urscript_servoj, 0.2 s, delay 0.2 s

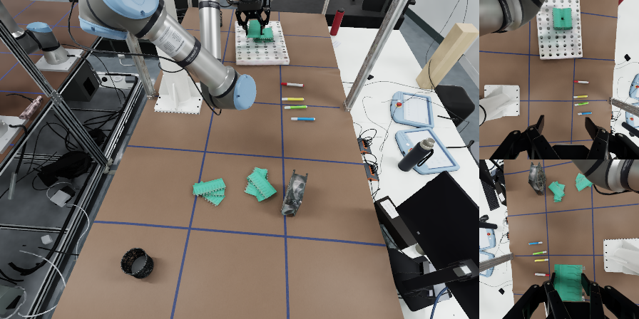R joints 43 -26 121 -144 114 151, 415 -87 459, 12 4 -99, -99 6 -12, 59. L joints -50 -151 -122 -38 -120 -146, 433 121 470, 10 -5 -99, 99 -1 10, 88. Camera 419 -1140 1004, -3 57 -82, 100 7 1
servoj([0.7554, -0.4545, 2.1113, -2.5094, 1.9879, 2.6362]) # right
rq_move(82) # right
servoj([-0.8708, -2.6436, -2.1230, -0.6545, -2.0994, -2.5549]) # left
rq_move(0) # left

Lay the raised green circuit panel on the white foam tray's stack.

servoj([0.7748, -0.2874, 1.9567, -2.5194, 2.0073, 2.5685]) # right
rq_move(179) # right
servoj([-0.8408, -2.8240, -2.0121, -0.6097, -2.0713, -2.5832]) # left
rq_move(1) # left
